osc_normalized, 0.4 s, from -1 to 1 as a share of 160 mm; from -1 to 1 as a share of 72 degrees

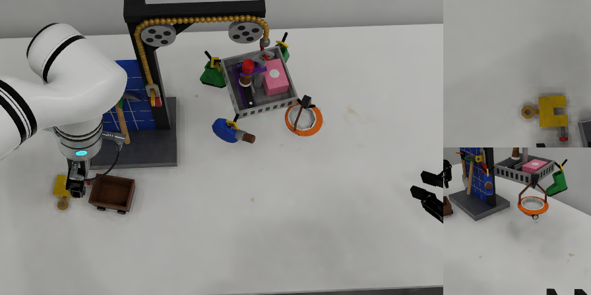R 307 -241 143, 56 59 -58, 73 -68 0, 21. L 380 251 74, 3 21 -98, 99 -16 -1, 43. Camera 102 53 794, 39 -2 -92, -6 -100 0

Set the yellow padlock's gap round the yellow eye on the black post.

[0.000, 0.000, 0.000, 0.000, 0.000, 0.000, 0.33, 0.015, 0.075, -0.180, 0.000, 0.000, 0.000, -0.45]
